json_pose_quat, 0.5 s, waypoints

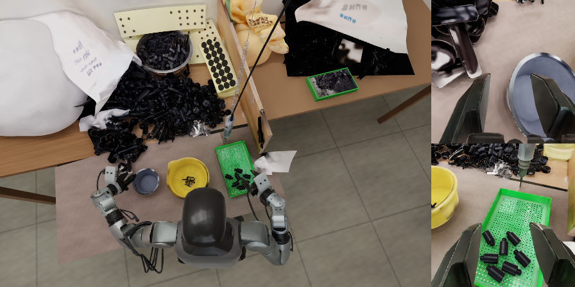R 218 -151 161, 72 55 -43, 58 -81 -6, 45. L 233 350 80, 67 -38 -64, -20 -92 33, 39. Camera 18 -8 1108, 34 -1 -94, 1 -100 1
{"right": {"position": [0.218, -0.151, 0.161], "rotation": [0.188, -0.810, -0.240, -0.501], "gripper": 0.045}, "left": {"position": [0.233, 0.350, 0.080], "rotation": [0.196, 0.904, -0.030, 0.378], "gripper": 0.039}}

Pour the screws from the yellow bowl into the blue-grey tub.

{"right": {"position": [0.237, -0.071, 0.141], "rotation": [0.237, -0.822, -0.300, -0.423], "gripper": 0.044}, "left": {"position": [0.223, 0.390, 0.130], "rotation": [0.093, 0.901, 0.003, 0.424], "gripper": 0.040}}
